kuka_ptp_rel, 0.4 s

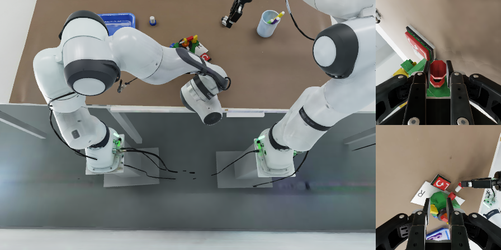R joints 59 -2 -42 -117 23 105 111, 447 -166 194, -27 33 -91, -94 14 33, 29. L joints -65 16 -18 -132 80 113 -19, 295 -45 34, 86 12 -50, -49 52 -70, 25. Camera -281 14 1001, 31 -1 -95, 1 -100 1

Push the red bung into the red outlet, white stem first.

R: GRIP(29.0)
L: PTP_REL {A1 0.34, A2 -0.63, A3 0.66, A4 -0.89, A5 0.63, A6 0.83, A7 -0.12}
L: GRIP(0.0)
